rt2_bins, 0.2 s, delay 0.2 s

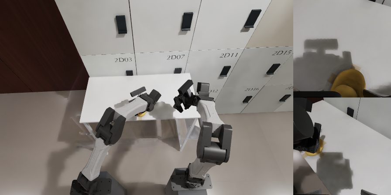R 404 -236 156, 58 58 -57, 71 -70 1, 74. L 439 -2 50, 59 38 -71, 50 -86 -5, 74. Camera -123 -47 987, 57 0 -82, -4 -100 -3

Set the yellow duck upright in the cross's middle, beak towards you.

0 128 128 128 128 128 128 0 120 124 155 121 119 123 0
